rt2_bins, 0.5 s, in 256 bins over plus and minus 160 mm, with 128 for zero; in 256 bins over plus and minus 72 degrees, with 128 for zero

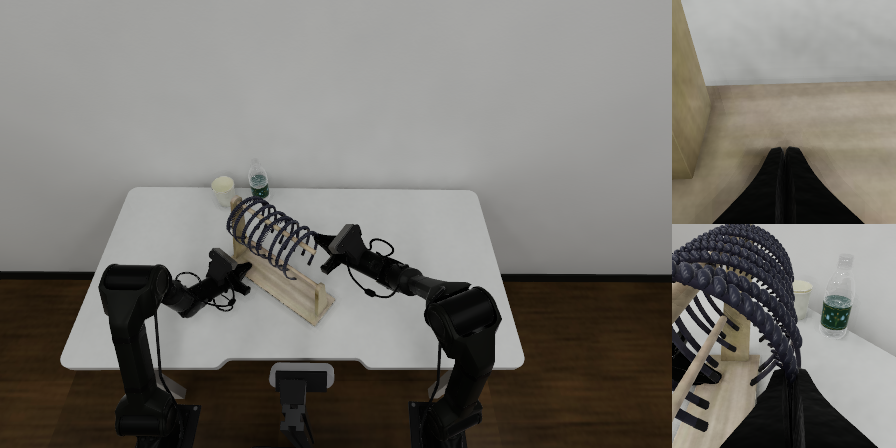R 400 -30 186, 59 77 -25, 80 -61 0, 3. L 413 184 21, 71 -54 -45, -61 -79 0, 0. Camera -104 -50 982, 57 -2 -82, -1 -100 2

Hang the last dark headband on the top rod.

0 128 128 127 127 128 128 255 128 128 128 128 128 128 255
